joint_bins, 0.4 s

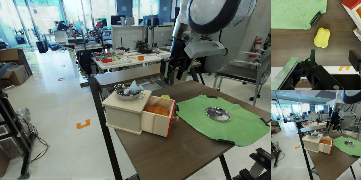R joints 7 39 4 -105 -10 158 13, 689 136 152, 23 2 -97, -10 100 0, 65. Camera 268 455 369, 83 -30 -46, -36 -93 -3

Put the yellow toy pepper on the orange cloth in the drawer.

135 139 121 142 130 120 145 186
